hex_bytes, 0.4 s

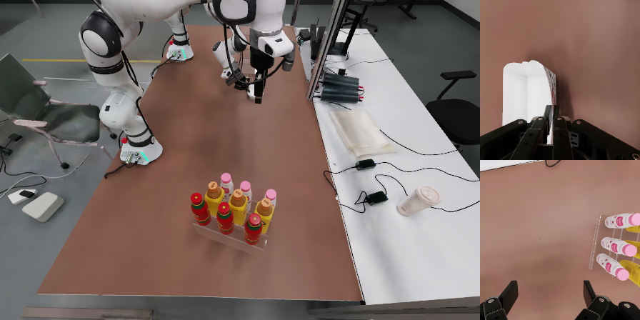R 72 465 631, 4 100 -1, -19 0 -98, 85. L 58 896 1264, 56 82 -13, -82 57 1, 2. Camera 930, 0 80 59, 100 0 0

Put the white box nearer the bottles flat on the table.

8008008008008008000238077FF7FE8048057FBFFD
